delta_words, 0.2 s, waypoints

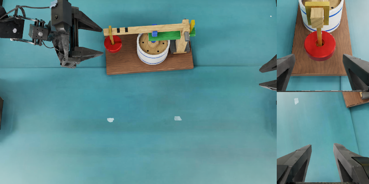R 275 628 210, -60 79 10, 17 0 98, 25. L -104 740 348, 86 50 7, 8 0 -100, 62. Camera 837, 0 96 27, 100 0 0

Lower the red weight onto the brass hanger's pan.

R near 1 tipaway 0 open 1 L left 31 up 16 near 3 tipaway 0 open 1
